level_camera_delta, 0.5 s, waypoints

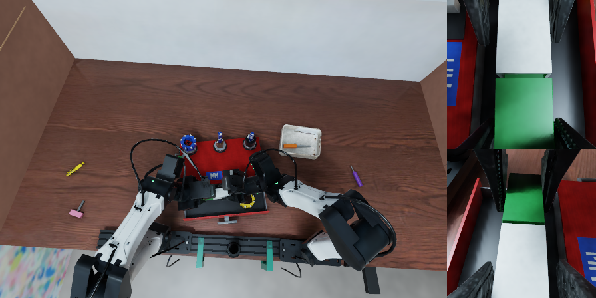R 10 840 186, -86 50 -10, -14 -5 99, 44. L -60 843 176, 57 82 6, 11 -1 -99, 30. Camera 931, 1 92 38, 100 -1 0

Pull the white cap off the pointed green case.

R500508499495502497495 L498503500500500502470
